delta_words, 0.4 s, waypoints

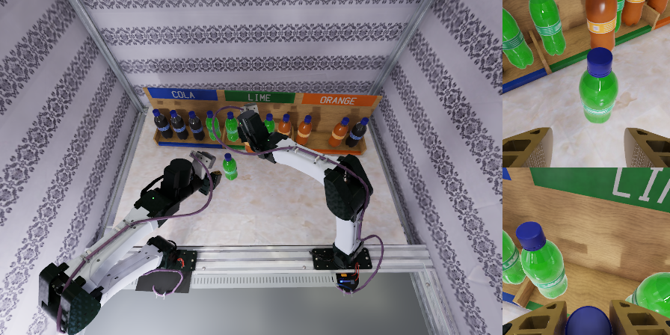R -19 660 563, -19 50 85, 97 -3 24, 28. L -148 675 373, 42 54 73, 85 4 -52, 47. Camera 848, -1 87 49, 100 1 0

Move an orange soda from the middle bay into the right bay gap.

R right 63 up 50 near 28 tipaway 7 cw 4 tipleft 5 close 28 L right 26 up 10 away 20 tipaway 3 cw 1 tipright 5 open 1
